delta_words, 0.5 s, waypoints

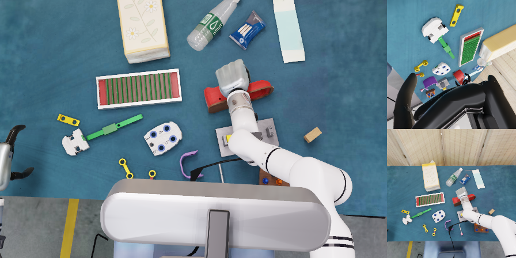R 116 1075 319, -8 98 -16, -30 13 95, 84, tips -30 84 132, -40 152 140, -43 79 92, -54 79 74, -68 84 61. L -414 933 127, 63 67 40, -6 -46 88, 99, tips 39 64 136, 50 158 137, 49 78 87, 63 78 74, 72 83 55. Camera 1117, 0 98 19, 100 0 0

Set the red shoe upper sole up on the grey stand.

R left 1 down 8 near 2 ccw 1 close 27t502508494i499489500
